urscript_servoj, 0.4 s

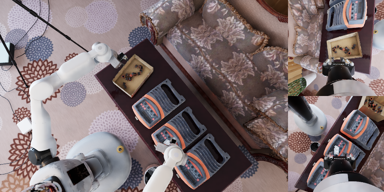R joints 69 73 -117 67 53 15 -69, 612 -147 151, 12 9 -99, 80 58 15, 60. L joints 115 47 -65 -57 -43 4 64, 667 444 166, 37 -7 -93, -92 -15 -36, 36. Camera 500 -24 1447, 11 16 -98, 84 -55 0
servoj([1.2082, 1.2756, -2.0389, 1.1678, 0.9221, 0.2570, -1.2045]) # right
rq_move(107) # right
servoj([2.0011, 0.8164, -1.1419, -0.9892, -0.7518, 0.0700, 1.1212]) # left
rq_move(166) # left

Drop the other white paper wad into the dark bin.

servoj([1.1356, 1.2726, -2.0304, 1.2090, 0.8603, 0.2137, -1.1170]) # right
rq_move(109) # right
servoj([2.0131, 0.7148, -1.2115, -1.1528, -0.9917, 0.5386, 0.8935]) # left
rq_move(167) # left
